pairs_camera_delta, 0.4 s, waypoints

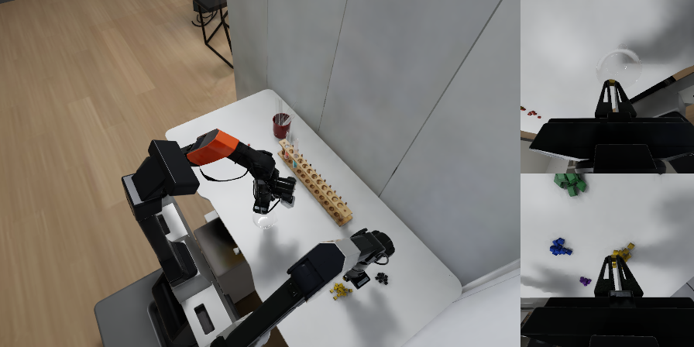R 273 330 959, 1 58 82, 54 69 -49, 7. L 12 127 1072, 1 58 82, -23 80 -56, 7. Camera 1025, -1 -57 -82

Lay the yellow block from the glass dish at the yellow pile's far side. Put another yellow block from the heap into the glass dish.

R: position x=+7 y=+8 z=+3 rotation rx=+0.3 ry=-0.4 rz=-0.4 grip=-5 | L: position x=+3 y=+18 z=-2 rotation rx=+0.4 ry=-0.4 rz=+0.6 grip=-6
